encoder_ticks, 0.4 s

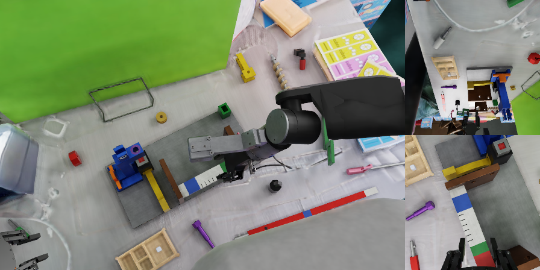R joints 64 49 -102 -113 52 43 7, 305 -46 113, 10 41 -91, 98 -22 1, 38. L joints -65 104 95 -103 137 17 63, 241 337 243, 11 -71 -69, 99 14 1, 32. Camera 117 64 928, 32 -11 -94, -32 -95 0
2775,2609,890,761,2644,2540,2129,38,1309,3226,3129,882,3610,2243,2763,32

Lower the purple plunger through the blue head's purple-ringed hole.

2613,2519,1034,743,2949,2679,1746,38,1309,3226,3128,882,3610,2243,2763,34
